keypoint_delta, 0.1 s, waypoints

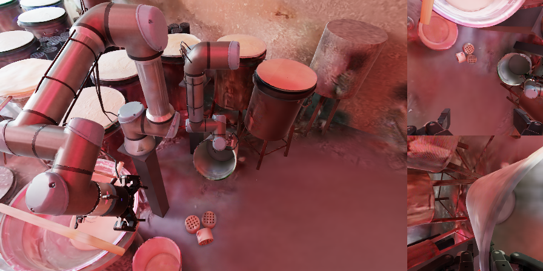R 95 1124 1029, 2 67 74, -17 74 -66, 20. L -179 640 318, 36 86 36, -1 -39 92, 88. Camera 1602, 0 73 68, 100 0 0

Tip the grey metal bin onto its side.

R480538423500490508498502500 L500500501501500499500500499
